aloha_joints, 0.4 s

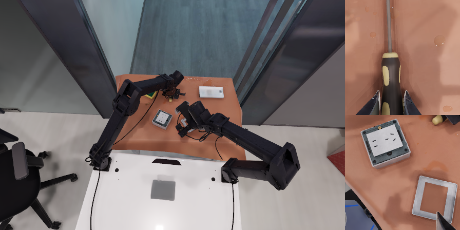R joints 48 67 44 -29 1 -1, 214 -78 159, 38 42 -82, 74 -68 0, 84. L joints -35 140 109 -38 -10 -26, 457 8 14, 34 -4 -94, -15 -99 -1, 22. Camera -177 -40 979, 46 3 -89, 9 -100 1
[-0.614, 2.437, 1.897, -0.672, -0.180, -0.448, 0.26, 0.845, 1.171, 0.763, -0.515, 0.022, -0.009, 1.00]

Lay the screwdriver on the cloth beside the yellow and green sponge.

[-0.588, 2.339, 1.939, -0.804, -0.164, -0.400, 0.14, 0.845, 1.171, 0.763, -0.515, 0.022, -0.009, 1.00]
